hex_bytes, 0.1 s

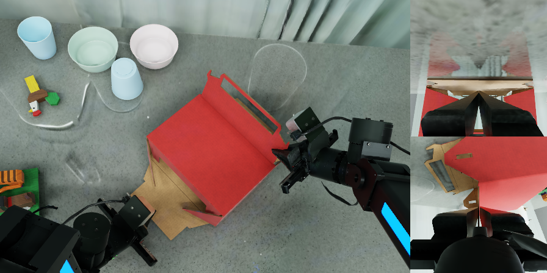R 202 688 276, -60 66 45, -71 -17 -69, 3. L -46 828 177, 61 54 58, -69 0 72, 0. Camera 853, 8 91 40, 100 -8 0

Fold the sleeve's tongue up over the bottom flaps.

800800800800800800FFF820806830800800800FFF
